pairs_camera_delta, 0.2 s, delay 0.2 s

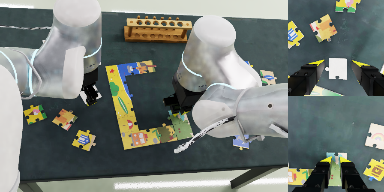R 115 54 951, -15 49 86, 96 -15 25, 17. L -189 -8 928, -14 48 87, -54 -77 34, 64. Camera 850, 15 -48 -86

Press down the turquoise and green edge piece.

R: position x=+3 y=+9 z=+2 rotation rx=-0.1 ry=+0.1 rz=-0.1 grip=-1 | L: position x=+0 y=+0 z=+0 rotation rx=+0.0 ry=+0.0 rz=+0.0 grip=-1
